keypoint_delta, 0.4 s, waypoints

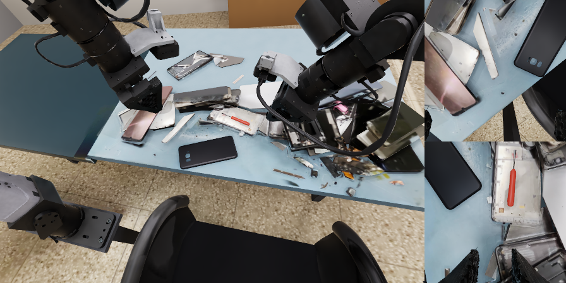R 92 343 273, -48 85 19, 44 5 90, 28. L -165 272 289, 12 99 12, 56 3 -83, 94. Camera 452, -10 85 52, 99 12 0

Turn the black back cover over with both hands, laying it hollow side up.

R589495448420412482396408499 L634600477425499452513508487
